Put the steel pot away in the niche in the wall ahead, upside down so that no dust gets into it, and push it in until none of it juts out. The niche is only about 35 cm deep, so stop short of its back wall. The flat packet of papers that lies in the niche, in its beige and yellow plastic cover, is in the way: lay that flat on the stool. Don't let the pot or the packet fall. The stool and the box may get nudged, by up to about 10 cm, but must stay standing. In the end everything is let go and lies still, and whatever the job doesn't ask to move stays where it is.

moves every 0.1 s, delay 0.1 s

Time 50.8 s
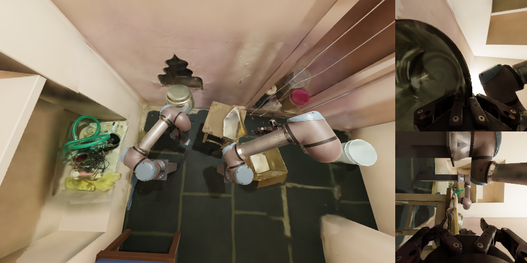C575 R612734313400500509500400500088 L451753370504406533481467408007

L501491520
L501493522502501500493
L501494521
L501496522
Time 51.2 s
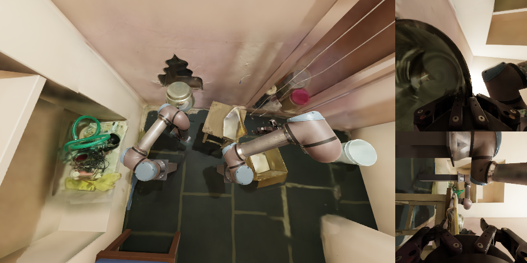C575 R612734313400500509500400500088 L451751374504405532480468407007

L501498522
L501499524
L501500524
L501500524
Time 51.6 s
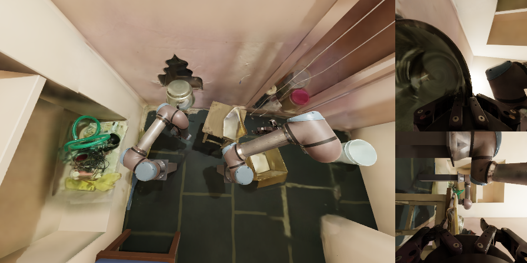C575 R612734313400500509500400500088 L451751379504405531480469407007

L501501525
L501501525
L501502524
L501503524
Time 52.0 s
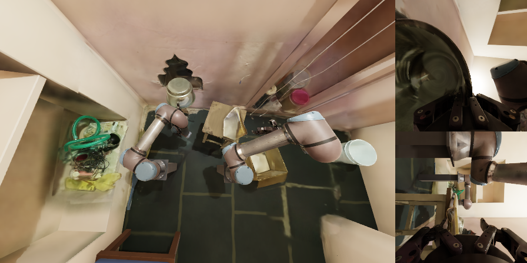C575 R612734313400500509500400500088 L452751385504405531480469407007

L500504524
L500504525
L500504524
L501504524
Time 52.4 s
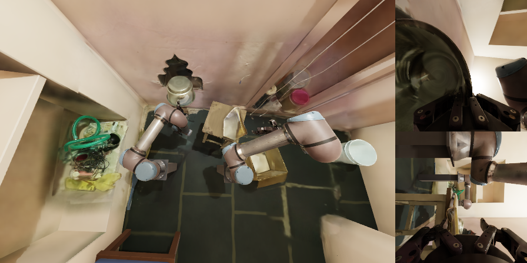C575 R612734313400500509500400500088 L452752391504405531480469407007

L501504524
L501504525
L501504524
L500504525
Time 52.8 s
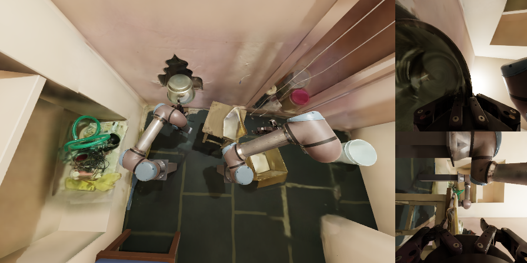C575 R612734313400500509500400500088 L452753397504405531480469407007

L500504525
L500504525
L501504524
L501505524
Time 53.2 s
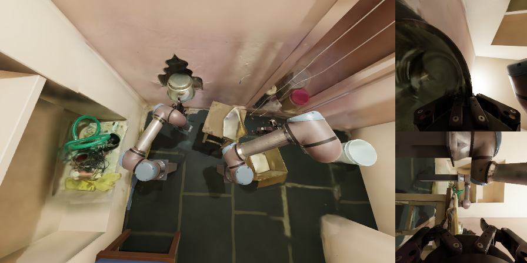C575 R612734313400500509500400500088 L452754402504405531480469407007

L501506524
L501507522499500501493
L500509521497500501493
L500512520496500502493
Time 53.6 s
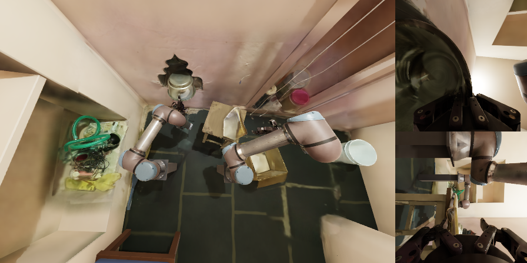C575 R612734313400500509500400500088 L453756408504405531480469407007

L500514519495500502493
L500516519494500502493
L501513516495500502493
L501514516495500502493
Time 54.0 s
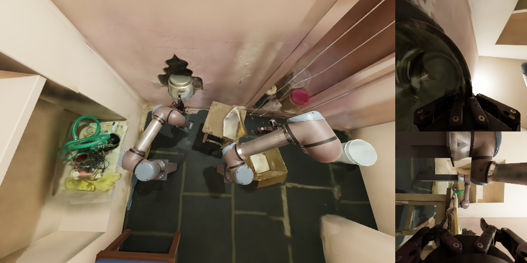C575 R612734313400500509500400500088 L453759412505407535480465409007

L500515516494500502493
L500514515494500502493
L500516517493500502493
L500518517492500502493
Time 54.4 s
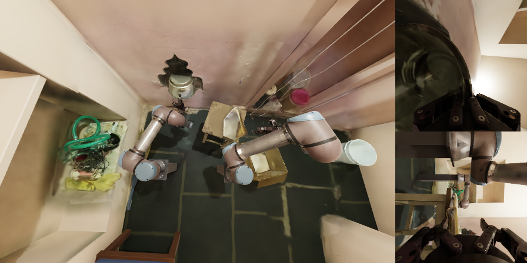C575 R612734313400500509500400500088 L453761416507408539481461410009

L500517517492500502492
L500517517492500502490
L500517516492500502489
L500516515492500502488
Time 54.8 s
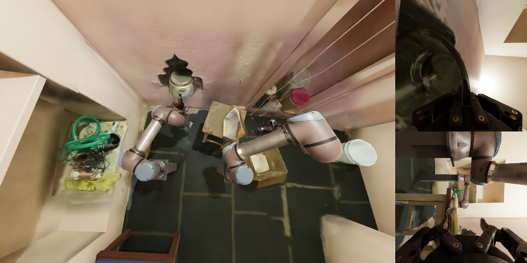C575 R612734313400500509500400500088 L453765419508410544481456412014

L500515514493500502486
L500514513493499502485
L499513512493499502484
L499512511494499502483
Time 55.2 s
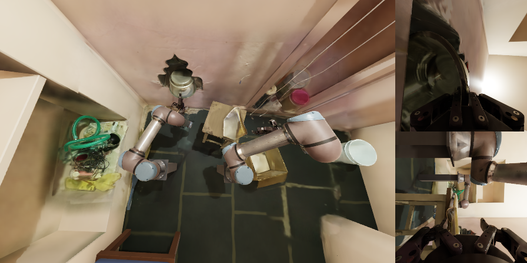C575 R612734313400500509500400500088 L454767422509413548482451415018

L499511510494500502482
L499510510495500502481
L499509509495500501480
L500508508496500501479
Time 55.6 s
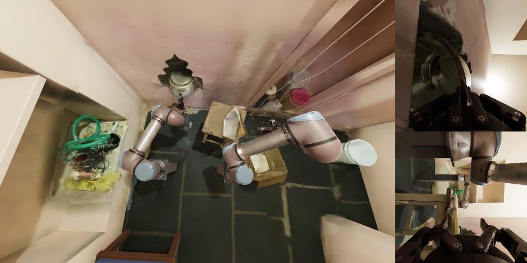C575 R612734313400500509500400500088 L453770424511415551483448417022

L500506507496500501478
L500505507496500501478
L500505507497500501477
L500505506497499501490
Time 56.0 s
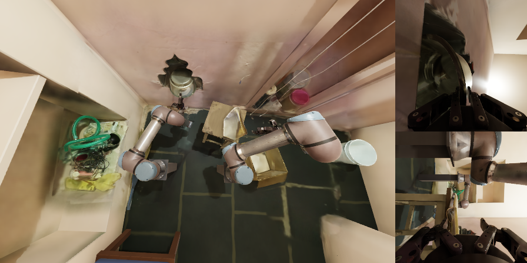C575 R612734313400500509500400500088 L454771426511416553483446418024

L500505506497499501490
L500504505497499501490
L499504505
L499504505
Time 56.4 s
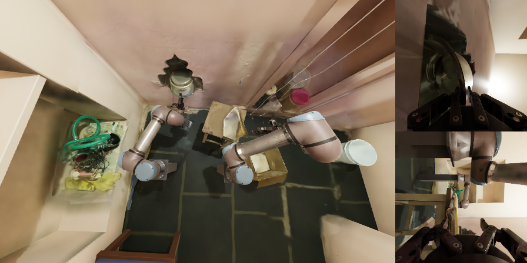C575 R612734313400500509500400500088 L454772427511417555484444419025

L499504505497500501490
L499504505
L499504505
L500504505
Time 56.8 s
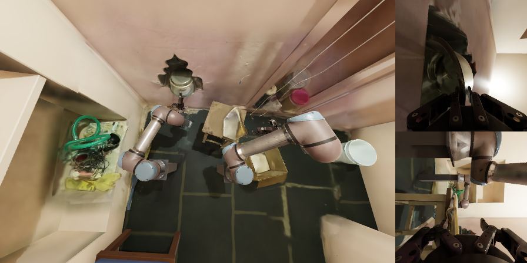C575 R612734313400500509500400500088 L454772427512418556484443419026

L500504505497500501490
L500504505
L500504504
L500503504
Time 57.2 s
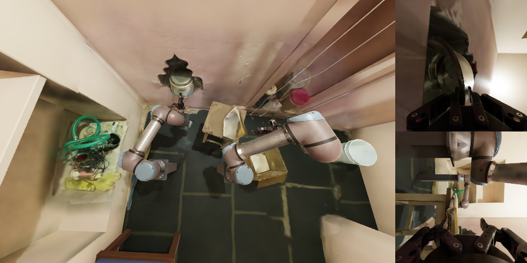C575 R612734313400500509500400500088 L454773428512419557484442420027

L500503503
L500502502
L500502502
L500501502
L500501502
L500501502
L500501502
L500502501499500500538
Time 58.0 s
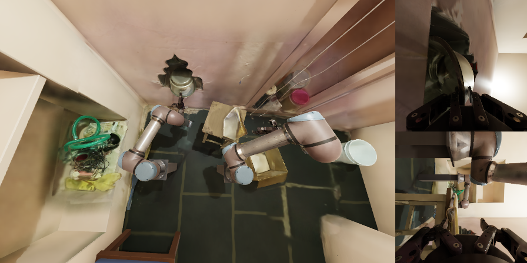C575 R612734313400500509500400500088 L454773429512419557484441421027

L500502501499500500538
L500503501499500500538
L499503500499500500538
L499507496499500500536
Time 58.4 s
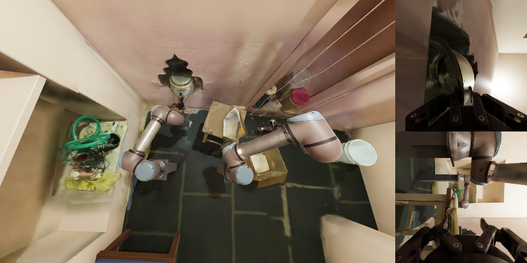C575 R612734313400500509500400500088 L454774429512419558484441421046

L498511493499500500519
L498516489
L498519487
L498516490
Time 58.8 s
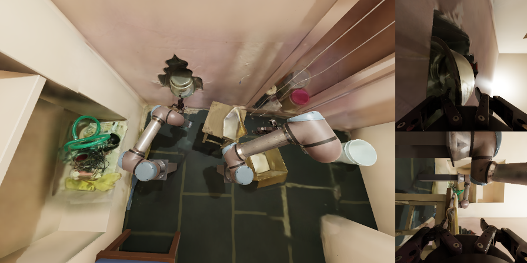C575 R612734313400500509500400500088 L453776427512419558484441421066

L498516489
L498516489
L498517487
L498519486
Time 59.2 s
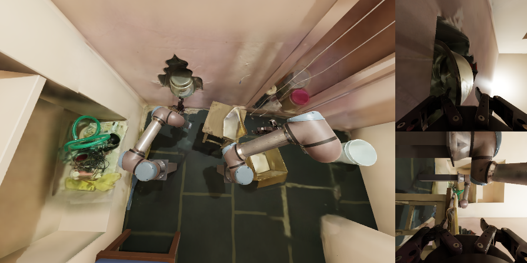C575 R612734313400500509500400500088 L452780424512420558484441421066

L498517487
L497514485
L497512483
L496510480
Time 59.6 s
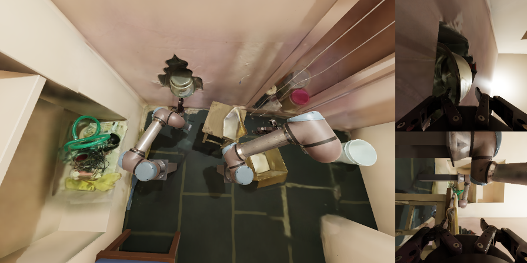C575 R612734313400500509500400500088 L452783421512419558484441421066

L496510478
L496508481
L497506480499499501500
L497504480498499501500
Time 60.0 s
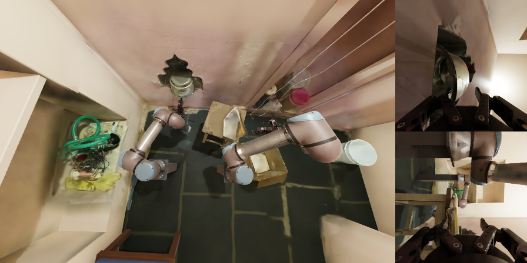C575 R612734313400500509500400500088 L451785416512419558484441421066

L496503478496499501500
L496502477495499501500
L497499483496500501500
L500494491490499502500
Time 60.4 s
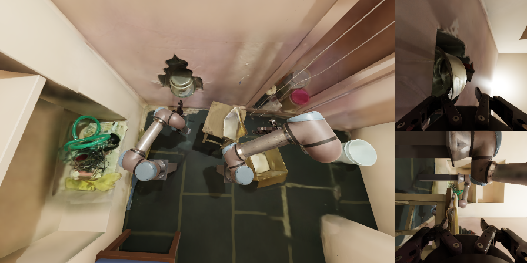C575 R612734313400500509500400500088 L450786411512421561485438423066

L502489499483499502500
L504484504476498503500
L505481507472498504500
L505480508469498504500
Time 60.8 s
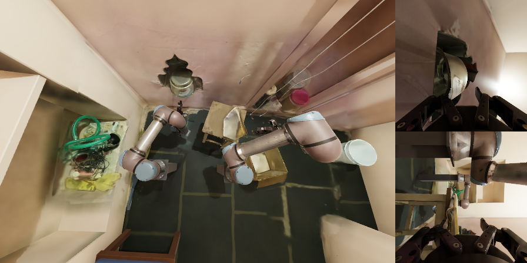C575 R612734313400500509500400500088 L450784410513429569486429430066

L505479508468498505500
L505479508467498505478
L504479508467498505478
L504480507467498505478
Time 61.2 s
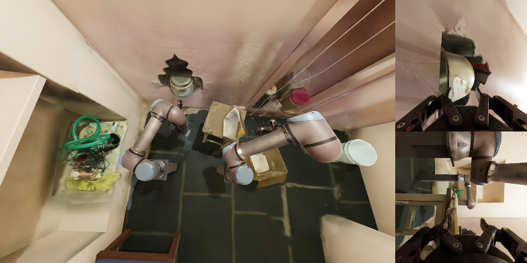C575 R612734313400500509500400500088 L452779413515453587491412454066

L504480507467498505490
L504480506467498505488
L504479506467497505500
L504479509468497505500
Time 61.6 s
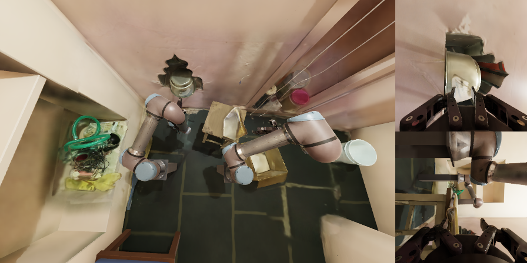C575 R612734313400500509500400500088 L453774415515480597496402480043

L503479511468497505500
L502484515475498504500
L501488518483499502500
L501491521490499501500
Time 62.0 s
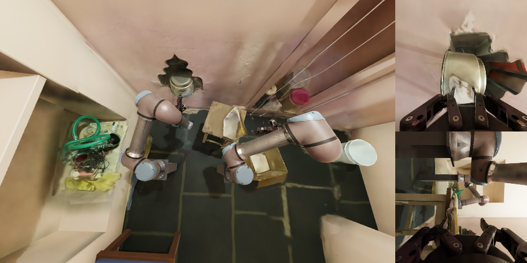C575 R612734313400500509500400500088 L454770418513504599501400504043

L500494522494500501500
L500496523497500500500
L500497523
L500498524
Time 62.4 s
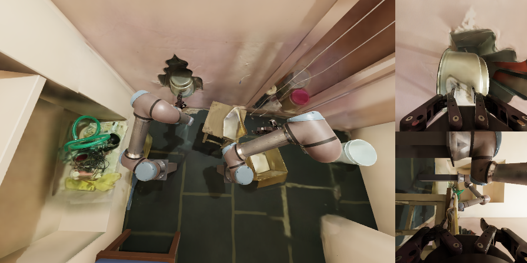C575 R612734313400500509500400500088 L454769423513508599501400508043

L500499524
L500501520
L500501521
L500501521
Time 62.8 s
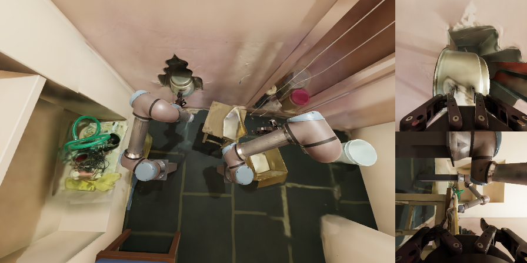C575 R612734313400500509500400500088 L455769429513508599501400508043

L500501522
L500501523
L500501524
L500501524
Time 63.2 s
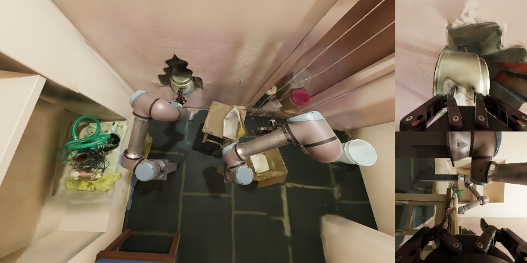C575 R612734313400500509500400500088 L455769435513508599500400508043

L500501524
L499501523
L499501523
L499501524
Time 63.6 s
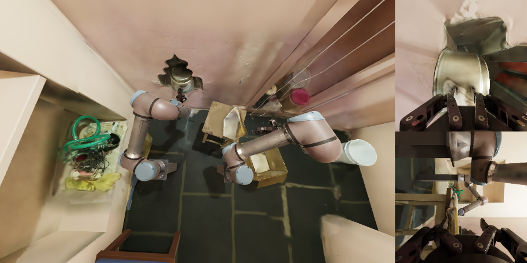C575 R612734313400500509500400500088 L455769441513508599500400508043

L500501524
L500502524
L500502524
L500502523
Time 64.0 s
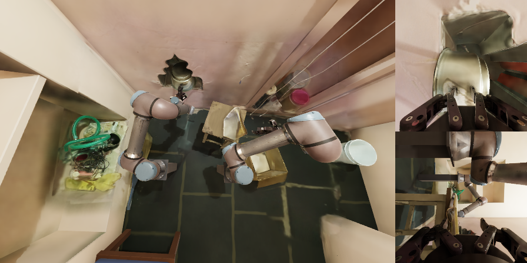C575 R612734313400500509500400500088 L455769447513508599500400508043

L500501521
L499501519
L499501518
L499501513
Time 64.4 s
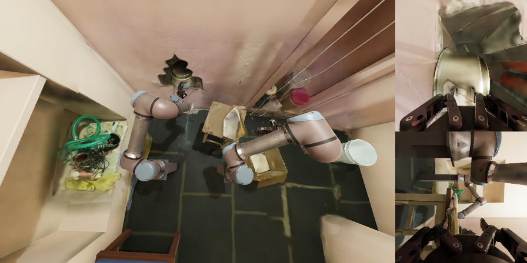C575 R612734313400500509500400500088 L456769452513508599500400508043

L499501512
L500501511
L500501511
L500501510
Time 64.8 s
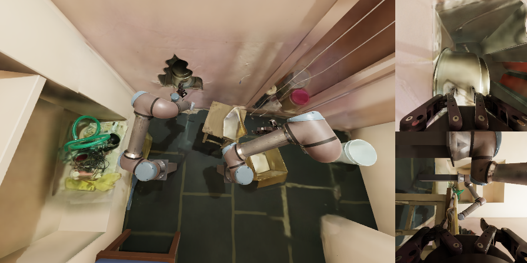C575 R612734313400500509500400500088 L456769455513508599500400508043

L500502510
L499502509
L499502508
L499501507
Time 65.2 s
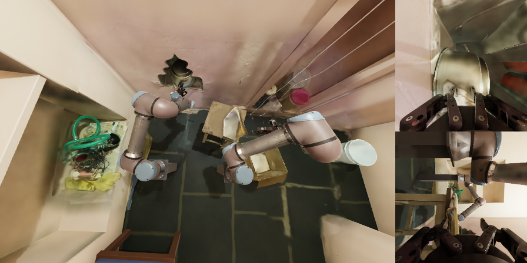C575 R612734313400500509500400500088 L456769457513508599500400508043

L499501506
L499501506
L499501505
L500501505
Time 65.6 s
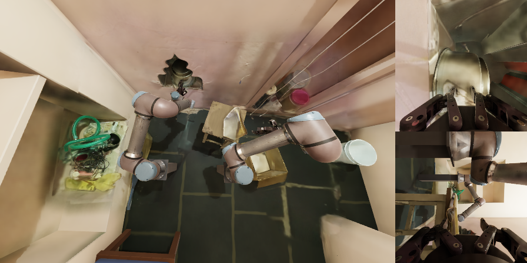C575 R612734313400500509500400500088 L456769459513508599500400508043

L500501504
L500502504
L499502503
L499502503
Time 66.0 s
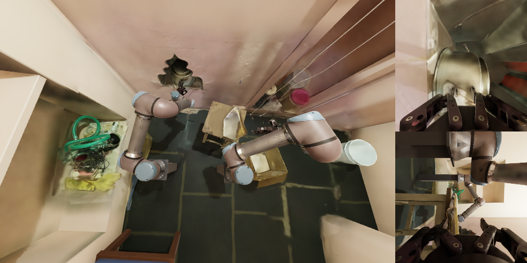C575 R612734313400500509500400500088 L456769460513508599500400508043

L499501503
L499501504
L499501504
L499501504
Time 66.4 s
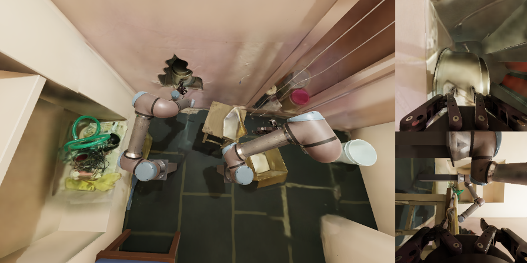C575 R612734313400500509500400500088 L456769461513508599500400508043

L499501504
L500502503
L500502502
L500502501
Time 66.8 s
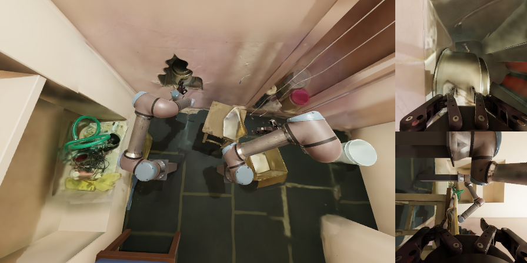C575 R612734313400500509500400500088 L456769462513508599500400508043

hold
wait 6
L498490486
L497481473
L495471460
